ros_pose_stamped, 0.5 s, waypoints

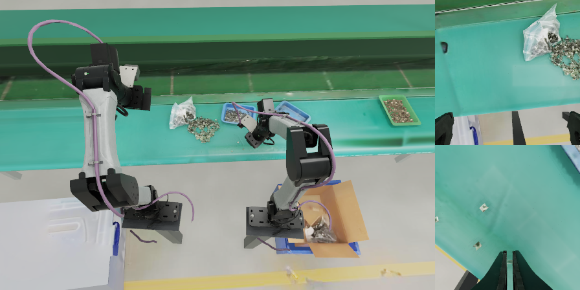R 315 -138 44, 23 25 -94, 74 -67 0, 4. L 279 275 307, 48 1 -88, 0 -100 -2, 90. Camera -188 -9 894, 48 1 -87, 5 -100 2
right_pose: {position: {x: 0.3148, y: -0.1380, z: 0.0440}, orientation: {x: -0.901, y: -0.399, z: -0.157, w: 0.070}}
right_gripper: {position: 0.0041}
left_pose: {position: {x: 0.2794, y: 0.2753, z: 0.3070}, orientation: {x: -0.969, y: 0.002, z: -0.248, w: 0.008}}
left_gripper: {position: 0.0896}

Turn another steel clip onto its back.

right_pose: {position: {x: 0.3087, y: -0.1397, z: 0.0407}, orientation: {x: -0.918, y: -0.390, z: 0.065, w: -0.025}}
right_gripper: {position: 0.0009}
left_pose: {position: {x: 0.2794, y: 0.2753, z: 0.3072}, orientation: {x: -0.969, y: 0.002, z: -0.249, w: 0.008}}
